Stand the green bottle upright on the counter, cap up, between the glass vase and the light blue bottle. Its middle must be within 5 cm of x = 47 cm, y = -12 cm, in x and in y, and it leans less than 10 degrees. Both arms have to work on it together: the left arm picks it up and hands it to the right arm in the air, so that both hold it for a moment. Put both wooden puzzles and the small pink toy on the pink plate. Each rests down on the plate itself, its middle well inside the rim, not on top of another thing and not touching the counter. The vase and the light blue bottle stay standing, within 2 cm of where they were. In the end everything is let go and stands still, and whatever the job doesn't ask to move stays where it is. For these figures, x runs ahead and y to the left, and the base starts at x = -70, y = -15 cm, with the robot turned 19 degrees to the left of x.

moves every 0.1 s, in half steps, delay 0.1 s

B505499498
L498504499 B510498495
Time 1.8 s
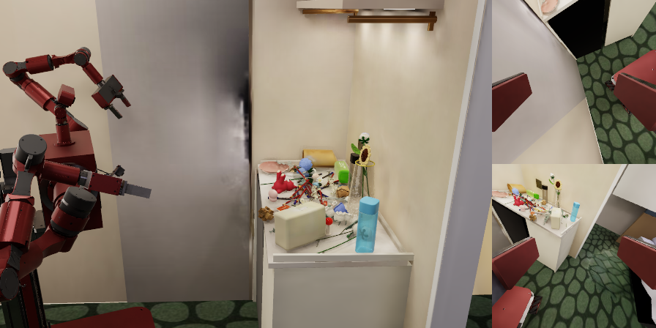C520 R433625534586538533545472415091e375636443 L362626770552583519479534408092e247579761 E500526

L498506499 B515497493
B518496492
B519496491
B519495491
B519495491
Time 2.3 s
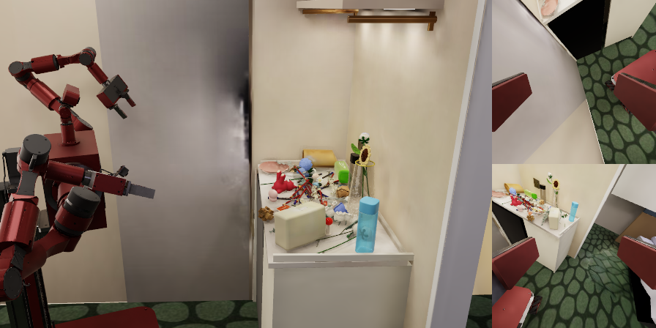C520 R436625534587538532544472415091e377636443 L369626770552583518478534409092e253579763 E500526

B519495491
B519495491
B519496491
B519496491
B519496491
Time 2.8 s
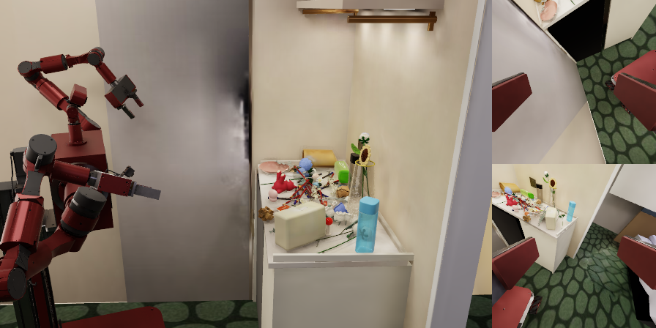C520 R441625533587538530542472414091e379636443 L378626770553583517476534409092e262579765 E500526

B519495491
B519495491
B519495491
B519495491
B519495490
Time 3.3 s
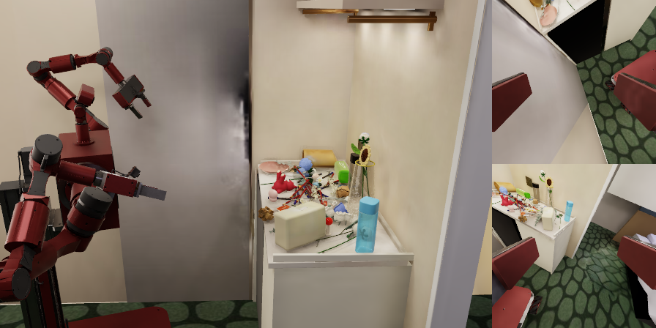C520 R445625531588538528540472413091e382636443 L388626770553583516473534410092e272579768 E500526

B519495490
B519495491
B519496491
B519496491
B519496491
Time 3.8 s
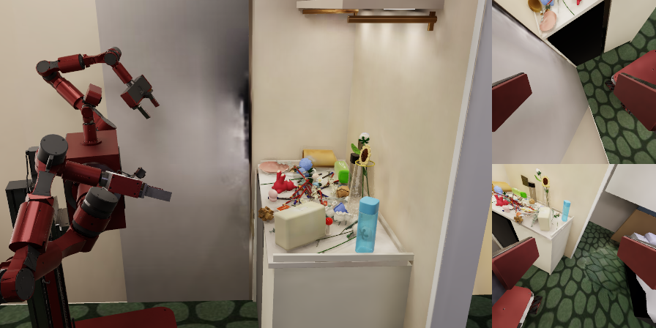C520 R448625530589538526538472412091e383636443 L396626770553583515472534410092e280579770 E500526

B519495491
B519495491
B519495491
B519495490
B519495491
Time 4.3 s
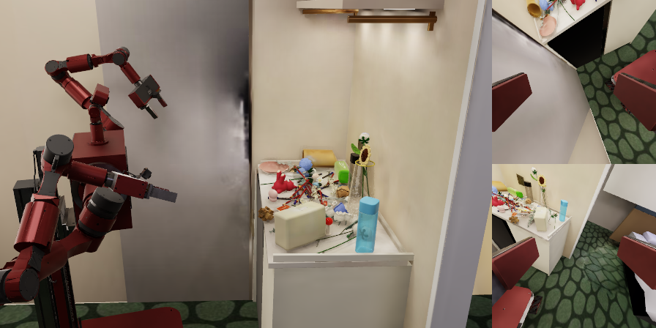C520 R453625528589538524536472411091e386636443 L406626769554583514470534411092e290579772 E500526

B519495491
B519496490
B520496491
B520496491
B520495491
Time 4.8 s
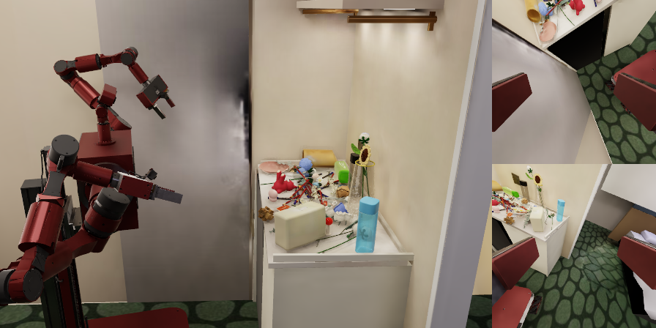C520 R457625527590538522534472410091e388636443 L415626769554583512468534412092e299579774 E500526

B519495491
B519495491
B519495491
B519496491
B519496491
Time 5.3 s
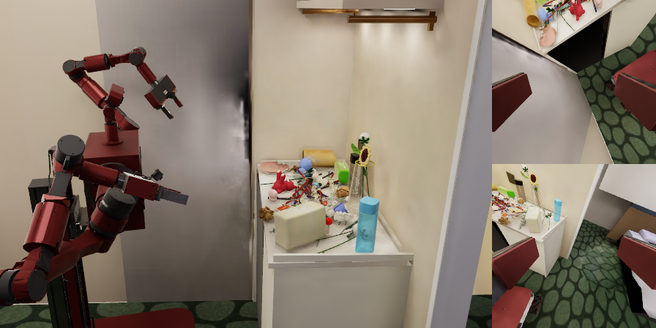C520 R461625525590538520532472410091e390636443 L424626768554583511466534412092e308579776 E500526

B519496491
B519495490
B519495490
B519495490
B519495491
